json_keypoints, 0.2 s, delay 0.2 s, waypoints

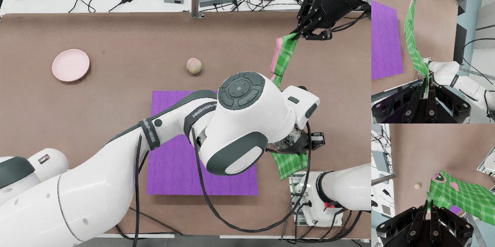R 411 -281 502, 7 33 -94, -94 -29 -17, 12. L 75 -256 472, -8 -62 -78, -1 -79 62, 12. Camera -39 31 1042, 32 2 -95, 0 -100 -2
{"right": {"points": [402.4, -321.0, 614.4, 426.2, -276.5, 504.4, 396.3, -285.6, 498.8]}, "left": {"points": [84.4, -182.0, 566.3, 74.6, -268.3, 482.0, 74.9, -243.4, 462.4]}}

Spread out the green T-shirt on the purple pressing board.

{"right": {"points": [400.6, -279.1, 606.9, 418.8, -236.6, 495.7, 399.7, -242.5, 492.2]}, "left": {"points": [82.9, -150.3, 560.6, 74.0, -231.3, 471.9, 74.2, -215.4, 459.7]}}
